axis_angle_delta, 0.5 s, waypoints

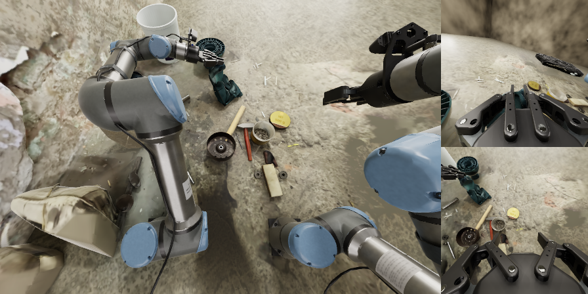R 376 -323 401, 45 -3 -89, -2 -100 2, 88. L 779 14 208, 0 -96 -28, -96 -7 26, 23. Camera 77 14 769, 40 0 -92, 0 -100 0

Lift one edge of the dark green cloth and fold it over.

left position: 0.1 0.7 -0.3; rotation: 0.88 0.05 0.48 0.2; gripper: 0.0
